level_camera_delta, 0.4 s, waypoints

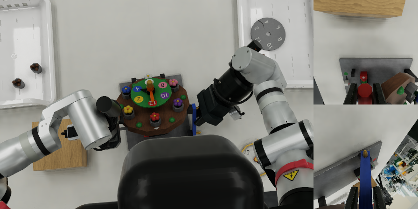R 122 1088 164, -58 66 -48, 13 -51 -85, 22. L -125 1029 121, 10 99 1, -16 1 99, 22. Camera 1181, 0 98 19, 100 0 0

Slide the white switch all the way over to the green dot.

R500500500500499499509 L501499502501499500512
